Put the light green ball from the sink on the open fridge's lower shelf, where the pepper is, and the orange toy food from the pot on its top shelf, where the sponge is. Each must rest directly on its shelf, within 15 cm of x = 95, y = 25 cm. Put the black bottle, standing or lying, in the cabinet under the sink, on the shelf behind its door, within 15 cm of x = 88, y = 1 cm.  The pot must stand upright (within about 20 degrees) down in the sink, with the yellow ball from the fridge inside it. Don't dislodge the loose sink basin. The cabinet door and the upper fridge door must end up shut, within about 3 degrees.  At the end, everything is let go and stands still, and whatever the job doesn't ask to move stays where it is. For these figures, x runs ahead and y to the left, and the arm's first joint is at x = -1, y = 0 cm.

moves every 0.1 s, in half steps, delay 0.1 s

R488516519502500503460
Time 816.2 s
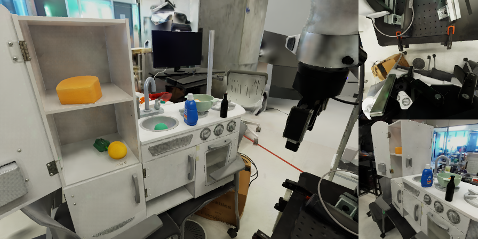C523 R563553344508598518429518432087e654449275

R475532536504502507460
R465550554502502511463
R460562569500502512474
R457568575498504513484
R466554560498502508494
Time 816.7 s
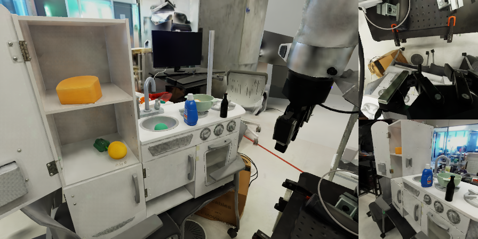C523 R557560351500598519427513433047e648447280

R464554561499500510500
R458552565498500513500
R451556574499498514500
R461546563497498511500
R459550567497498511500
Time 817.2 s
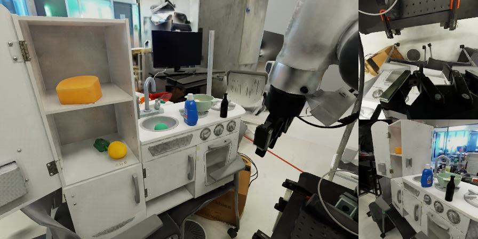C523 R552570360492598518425506434047e638445291

R455552572500498512500
R450558579501496513500
R459550567499496510500
R457554568499496510500
R453556573502496511500
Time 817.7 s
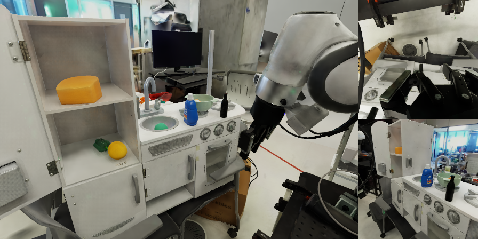C523 R545578370484597518424500435047e627445304

R447560579503498512500
R457552568502498508500
R456556571502498508500
R453558573505498509500
R448562580506500510500
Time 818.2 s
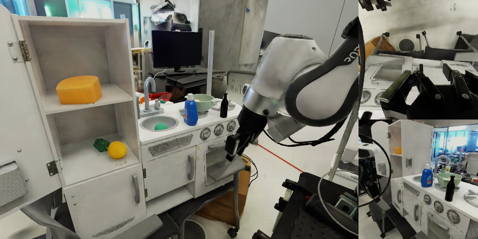C523 R539587380478596520425496434047e618449317

R456554566505500509500
R453556566505502509500
R447558567508504509500
R443562572509504511500
R450552560507504508500
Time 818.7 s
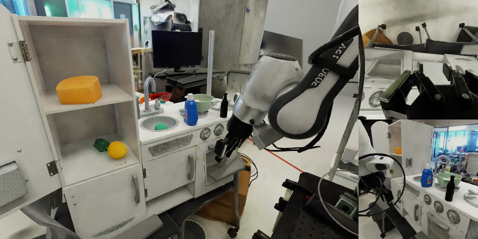C523 R533596391473593523425494435047e608456329

R448556561509504507500
R447558567509506507500
R442560575511506507500
R451552562510504505500
R451556567509504504500
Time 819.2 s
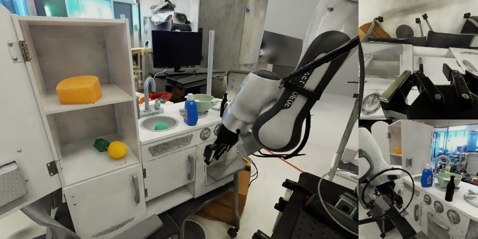C523 R526606401470591528423495436047e598465336

R451558569511506503500
R451554569511506503500
R449560570512506500500
R450560568509506499500
R452556564509506499500
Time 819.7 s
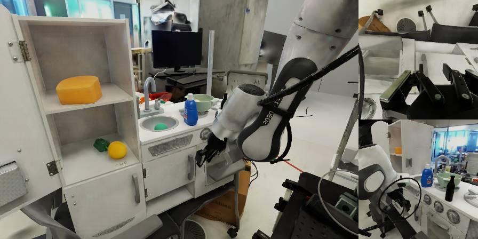C523 R520615410471590532422498437047e589476340

R456548559507506500500
R462540553505506501500
R468532547504504500500
R474526542
R480520533
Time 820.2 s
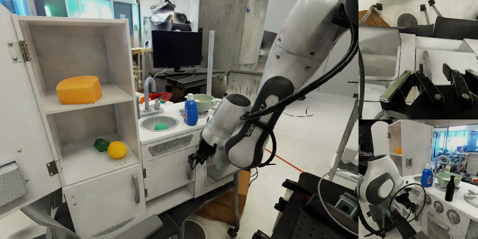C523 R515622417472589535422499438047e583484343

R484516531
R485514530
R486512532
R486512532
R488512531
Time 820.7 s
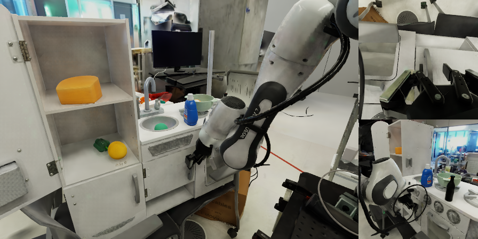C523 R513624420472589536422500438047e582488344

R489510525
R492508519
R492506514
R493506511
R495504510
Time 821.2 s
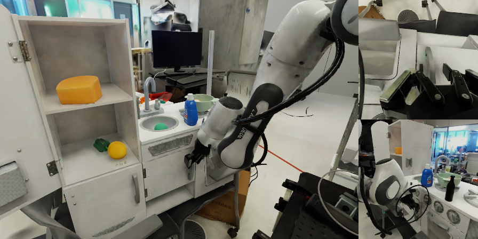C523 R512625422472589536421501438047e581489345

R495504508
R498502504
hold
hold
hold
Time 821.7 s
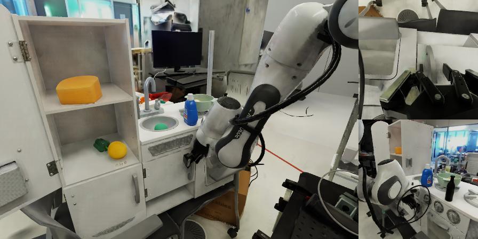C523 R512625423473589536421500439047e581490346

hold
R501500497500500500460
R501500497500500500460
R502500499500500500460
R502500499500500500466
R502500499500500500476
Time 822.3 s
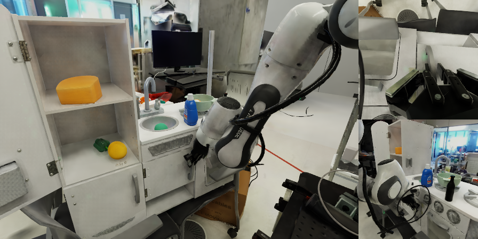C523 R512625423473589536420500439014e581490346

R500500496500500500485
R500500496500500500485
R500500496500500500485
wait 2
R506500482500508500490
R511500468497516499490
R520500441495528496490
R527500416491538493490
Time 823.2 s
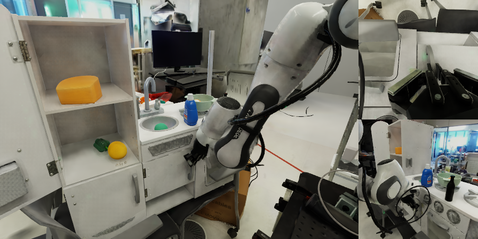C523 R512625422474589537417499445014e579489342

R529500394485542490490
R527500379481544488490
R521500373477546488490
R512500369476546491490
R503500370477544493490
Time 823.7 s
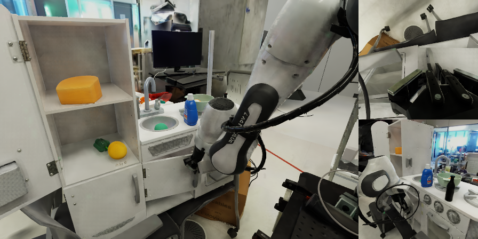C523 R516625408490594533404500472014e574485330

R494500370475544494490
R485500374476542496490
R477500376477542497490
R465500381484544500490
R459500385489546502490
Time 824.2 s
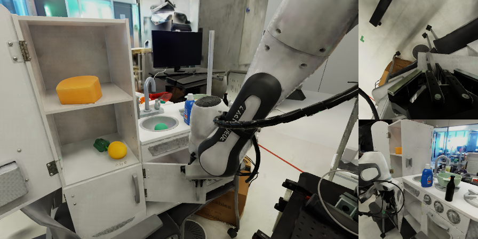C523 R515625389501598520400501502014e573481320

R465500414494532501490
R457500421498532501490
R453500426501534502490
R461500444503526501490
R453500442504530500490
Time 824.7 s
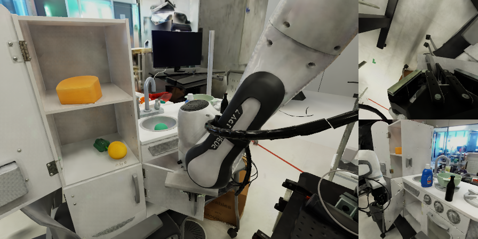C523 R509625373504599515403500526015e570480311

R451500446503532498490
R456500454503528498490
R455500460503524498490
R459500466503522498490
R459500471503518498490
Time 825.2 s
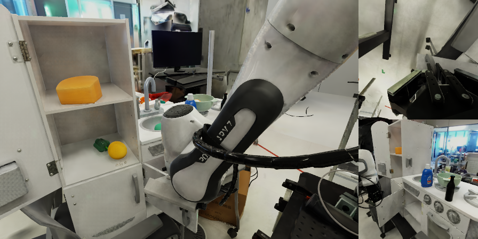C523 R502625364507599515411500545015e568483305

R463500473503516498490
R469500479503512498490
R471500483503508498490
R473500486503506498490
R475500485503506498490
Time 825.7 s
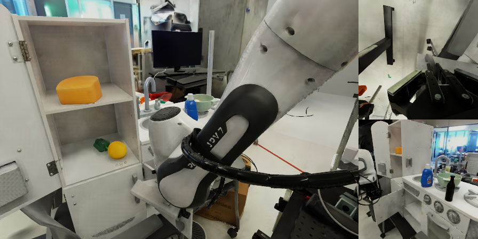C523 R497625361509599514416500554016e566485302

R474500488503506498490
R474500488503506498490
R478500490
R484500493
R488500496
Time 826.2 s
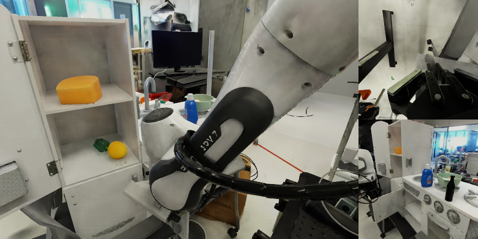C523 R495625359510599513419500559016e565486301

R489500497
R490500499
R490500499
R490500499
R493500500
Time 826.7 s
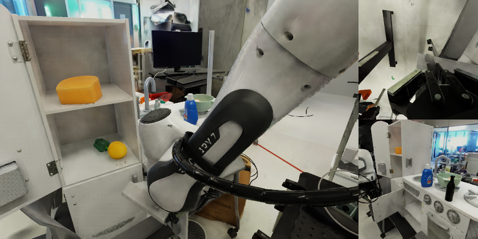C523 R494625358510598514419500558016e565487300

R494500501
R497500502
R498500504
R500500504
R500500504
R500500504
R500500504
R500500504
R500500504
R500500504
R500500504
R500500504
R500500504
R500500504498500501540
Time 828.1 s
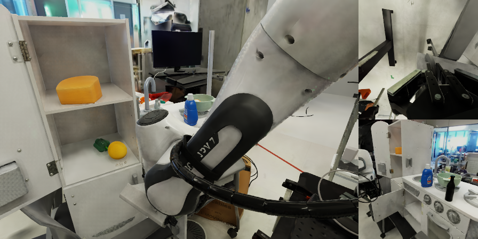C523 R494625358511598515418500558016e565487299

R500498504498500501540
R500498504498500501540
R504500502498502501534
R507500500499502498524
R505500497499502498515
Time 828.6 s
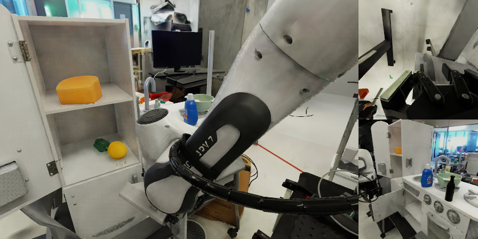C523 R493625359510598515418500557054e565487299

R503476493502496499505
R502452492502490499500
R501410490506480499500
R502370487511470498500
R521346499512464497500
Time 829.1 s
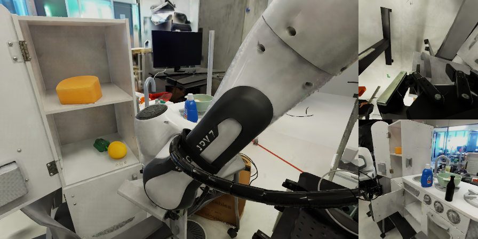C523 R490618360507598518414497550059e567484299

R544338506513460494500
R570366523509462492500
R585398537509466492500
R593426546507470491500
R592446552508472493500
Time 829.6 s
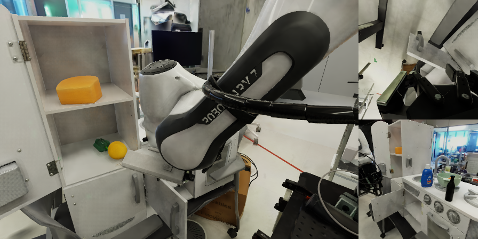C523 R494596368504596527405495529059e577470298

R586454553507472496500
R581458554508472498500
R580458555506472499500
R580458555506472499500
R579456553506472499500
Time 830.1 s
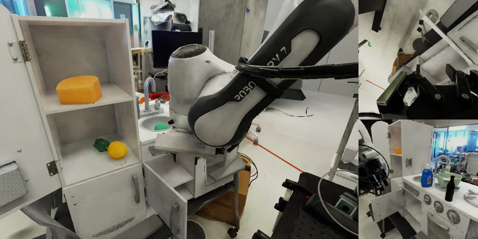C523 R506589382500594533401496513059e584464302

R579456553506472499500
R578458551504472500500
R575458551504472500500
R575460551504470500500
R574460549504470500500
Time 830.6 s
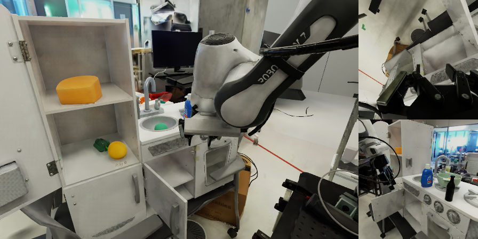C523 R517582396495592538400496497059e592459307

R573460547504470500500
R571460548506472499500
R570460547506472499500
R567462546506470499500
R567462546504470500500
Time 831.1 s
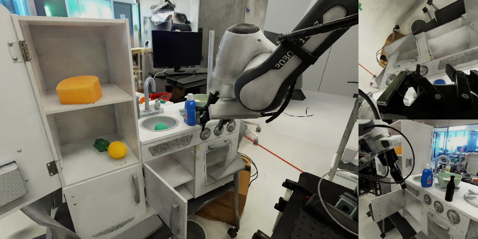C523 R529576411490590541402498481059e599455313

R567464546504470500500
R564464543504470500500
R559466544505472501500
R555468544507472503500
R550472540508474505500
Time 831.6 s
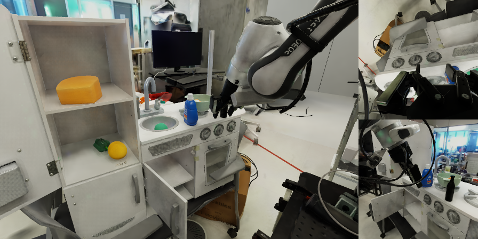C523 R541569425484588544406501466059e607453319

R547476544518478510500
R545478543527482514500
R535486528524486513500
R530492519522490513500
R522494517519490512500
